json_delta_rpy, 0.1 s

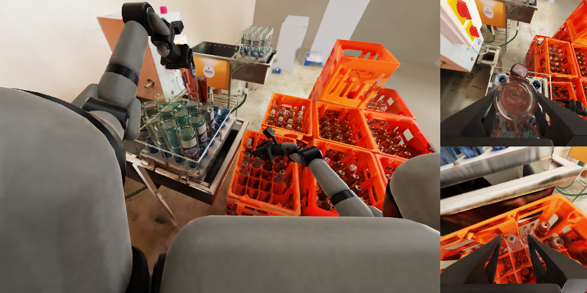R 557 -114 303, 43 72 -55, 80 -59 -14, 49. L 710 198 629, 67 -29 -68, -28 -95 13, 56. Base. Camera 62 63 871, 67 0 -74, 1 -100 1

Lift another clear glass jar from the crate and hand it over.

{"right": {"position": {"x": 0.5, "y": 9.0, "z": -12.1}, "rotation": {"roll": -3.3, "pitch": -0.7, "yaw": 0.2}, "grip": 0.55}, "left": {"position": {"x": 6.8, "y": 10.5, "z": -13.9}, "rotation": {"roll": 2.4, "pitch": 0.3, "yaw": 1.4}, "grip": 0.17}, "base": {"forward": 0.0, "left": 0.0, "turn_left": 0.1}}
